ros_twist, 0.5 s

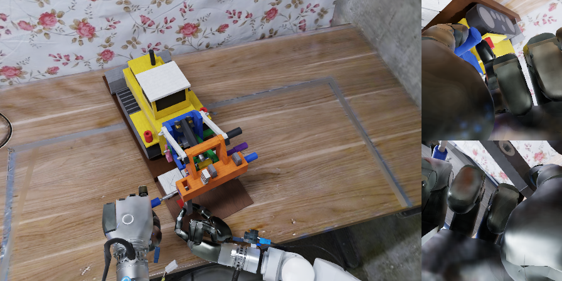R 423 42 67, 97 22 -8, 22 -97 -4, 10, tips 54 -144 238, 54 -164 238, 48 -134 149, 70 -130 139, 78 -143 115. L 406 129 175, 58 -16 -80, 81 25 53, 13, tips -22 145 235, -23 166 235, -7 147 143, 14 148 139, 24 161 123. Camera 64 92 893, 54 -16 -83, -29 -96 0

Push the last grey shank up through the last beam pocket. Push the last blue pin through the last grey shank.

right_twist: {linear: {x: -0.006, y: -0.001, z: 0.007}, angular: {x: -0.03, y: -0.03, z: -0.04}}
right_gripper: {position: 0.000}
right_thumb: {thumb_x: 0.000, thumb_y: 0.000, thumb_z: 0.000}
right_index: {index_x: 0.000, index_y: 0.000, index_z: 0.000}
right_middle: {middle_x: 0.000, middle_y: 0.000, middle_z: 0.000}
right_ring: {ring_x: 0.000, ring_y: 0.000, ring_z: 0.000}
right_little: {little_x: 0.000, little_y: 0.000, little_z: 0.000}
left_twist: {linear: {x: 0.000, y: 0.000, z: 0.000}, angular: {x: 0.00, y: 0.00, z: 0.00}}
left_gripper: {position: 0.000}
left_thumb: {thumb_x: 0.000, thumb_y: 0.000, thumb_z: 0.000}
left_index: {index_x: 0.000, index_y: 0.000, index_z: 0.000}
left_middle: {middle_x: 0.000, middle_y: 0.000, middle_z: 0.000}
left_ring: {ring_x: 0.000, ring_y: 0.000, ring_z: 0.000}
left_little: {little_x: 0.000, little_y: 0.000, little_z: 0.000}
